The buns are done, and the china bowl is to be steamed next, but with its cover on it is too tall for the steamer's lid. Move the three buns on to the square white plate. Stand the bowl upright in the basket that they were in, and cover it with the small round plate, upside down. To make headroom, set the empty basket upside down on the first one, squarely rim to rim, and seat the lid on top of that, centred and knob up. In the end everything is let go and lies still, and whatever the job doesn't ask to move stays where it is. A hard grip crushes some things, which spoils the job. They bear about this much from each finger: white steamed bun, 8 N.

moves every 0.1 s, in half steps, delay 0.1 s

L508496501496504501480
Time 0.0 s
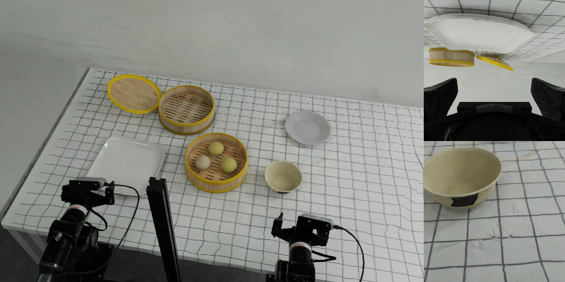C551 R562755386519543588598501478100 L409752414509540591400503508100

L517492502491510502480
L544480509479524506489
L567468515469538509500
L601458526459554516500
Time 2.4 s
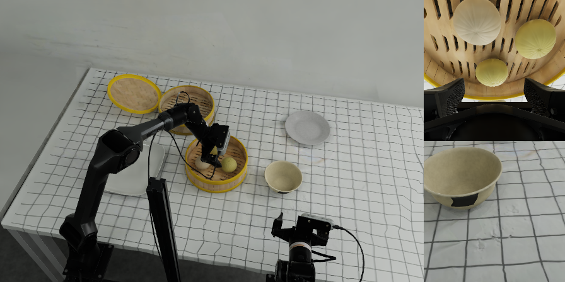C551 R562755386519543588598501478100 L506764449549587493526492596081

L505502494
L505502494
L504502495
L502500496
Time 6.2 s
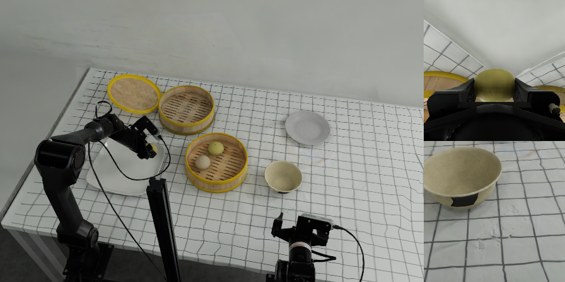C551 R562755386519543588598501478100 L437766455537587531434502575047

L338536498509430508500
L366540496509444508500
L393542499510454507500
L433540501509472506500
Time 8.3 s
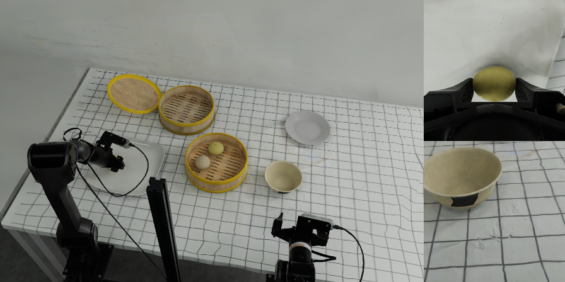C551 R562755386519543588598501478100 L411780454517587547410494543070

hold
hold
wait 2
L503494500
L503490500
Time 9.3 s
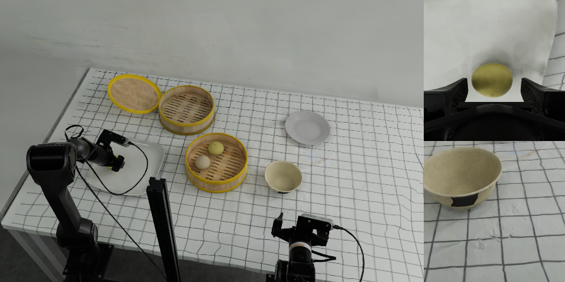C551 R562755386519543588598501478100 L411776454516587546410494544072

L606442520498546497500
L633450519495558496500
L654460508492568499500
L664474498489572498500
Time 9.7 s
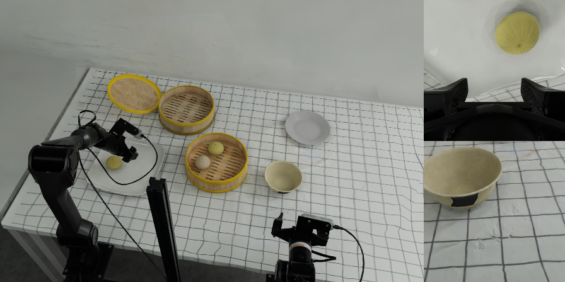C551 R562755386519543588598501478100 L430767459531587539426496568072

L668484483487572503500
L667488475488572504500
L666490467492572506500
L664494461495570506500
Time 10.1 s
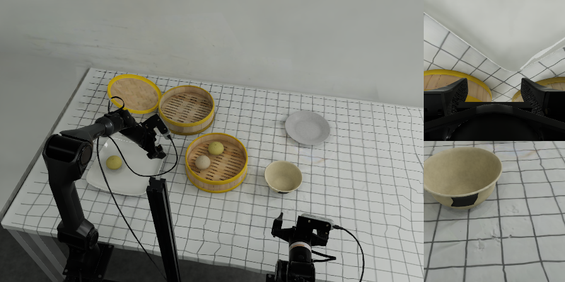C551 R562755386519543588598501478100 L455765457541589521454500589072

L645496460498564507500
L629496462500556507500
L594496471502542506500
L567496479502530503500
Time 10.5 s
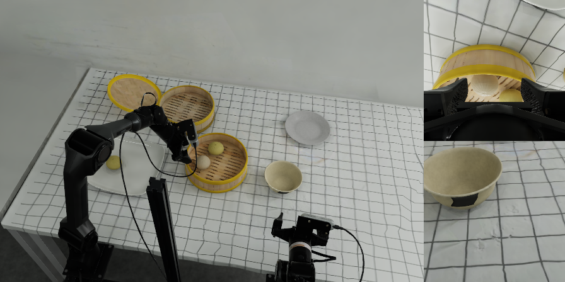C551 R562755386519543588598501478100 L479765452543590505486501599072

L534498489502518503500
L515498493501510502500
L505498496
L502498496
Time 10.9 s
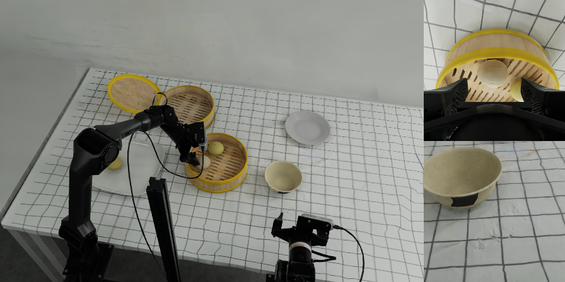C551 R562755386519543588598501478100 L484765450543590502494500600072

L503498498
L503498498
L503498498
hold
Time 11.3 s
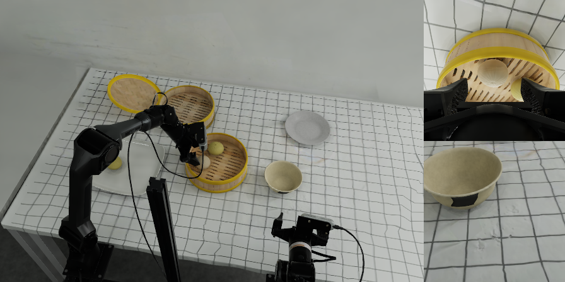C551 R562755386519543588598501478100 L485765450543590502495500600072

hold
hold
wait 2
L503504500500500500495
L504510499500500500495
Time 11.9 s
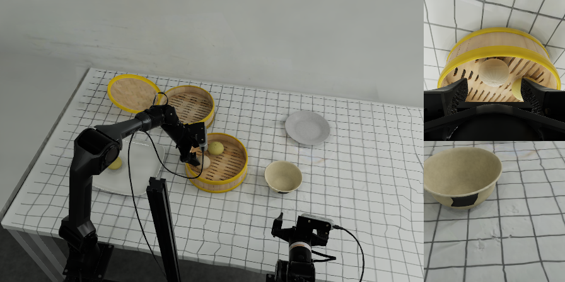C551 R562755386519543588598501478100 L485765450543590502496500600071

L510522500500500500495
L516532501500498500495
L521544501500498500495
L525550503502498499495
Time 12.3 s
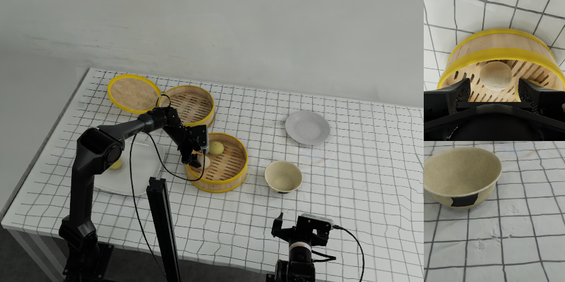C551 R562755386519543588598501478100 L486768449541591500497501600064

L521546504502498499495
L518538504500496497495
L512524503500496497495
L508514501500496497495
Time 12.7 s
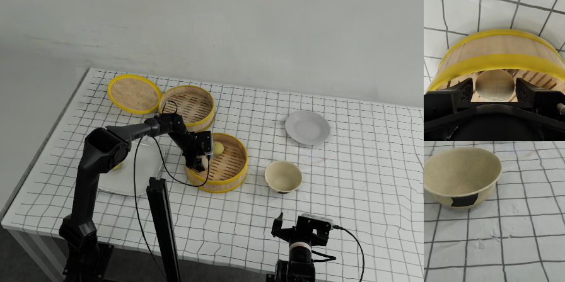C551 R562755386519543588598501478100 L489775450541591501498500600057

L506506501499496498495
L503504500499496498495
L503504500499496498495
L503502500499498498495
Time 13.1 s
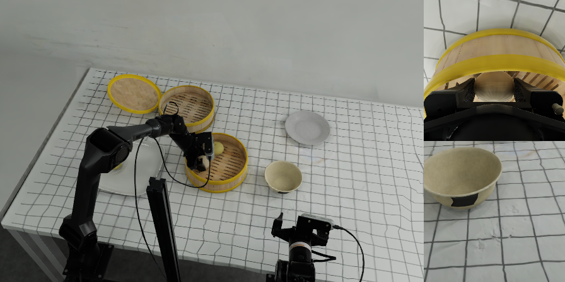C551 R562755386519543588598501478100 L490776450541591501498500600050

L503502500499498498495
L503502500499498498495
L503498500
L502494499
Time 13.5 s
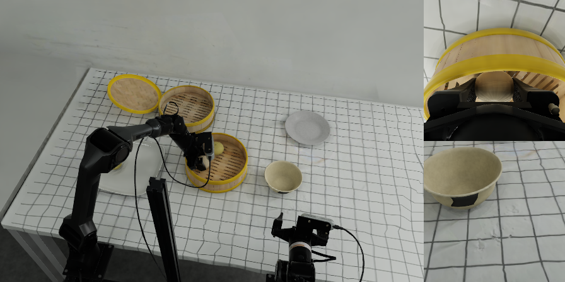C551 R562755386519543588598501478100 L490776450541591501497500600045

L500476500
L500458500
L500434500
L499416498
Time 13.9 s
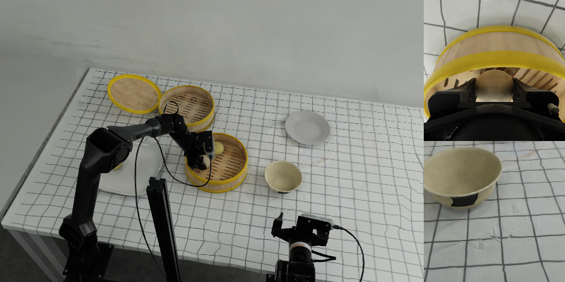C551 R562755386519543588598501478100 L490774450542591500496502600045

L497418500
L497428500
L496452501
L494468499
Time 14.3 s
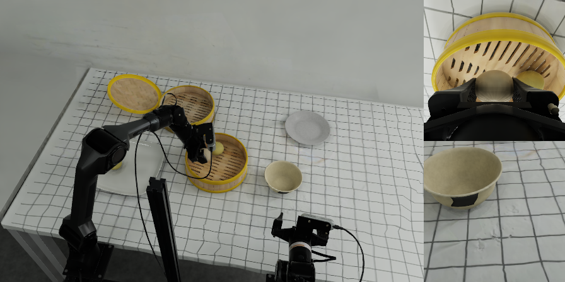C551 R562755386519543588598501478100 L491765450542591500496502600045

L496476501
L496478501
L496478501
L497478502
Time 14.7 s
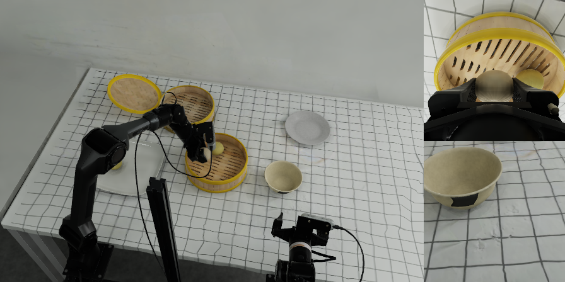C551 R562755386519543588598501478100 L491764450542591500496502600045

L497482502
L498488501
L498494501
hold
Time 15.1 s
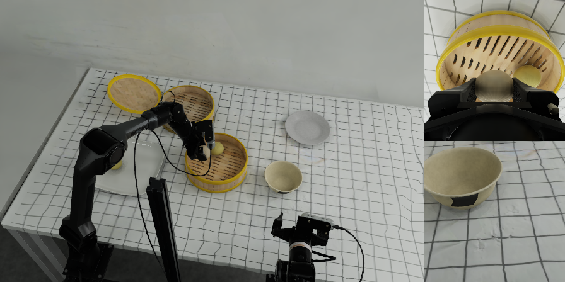C551 R562755386519543588598501478100 L490762450542591501497500600045

hold
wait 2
L488498504500494500500
L478496507502488499500
L442496519500470500500
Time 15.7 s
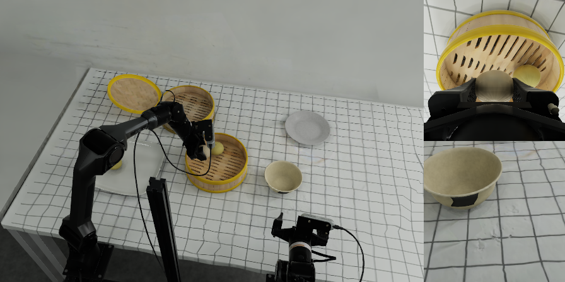C551 R562755386519543588598501478100 L490761450542591501496500600045

L411500528500454500500
L372506543500434500500
L349512550502422499500
L336526545502414499500
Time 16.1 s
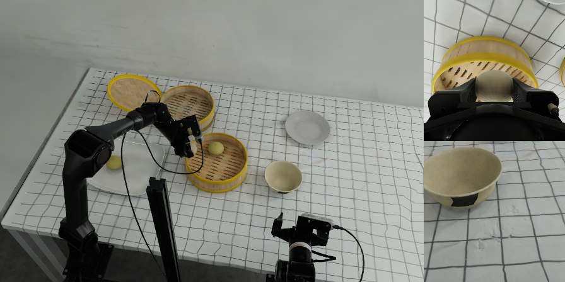C551 R562755386519543588598501478100 L472760454539591513465501594045

L332536540502412499500
L337550531502414499500
L343558525503418500500
L372566517503434500500
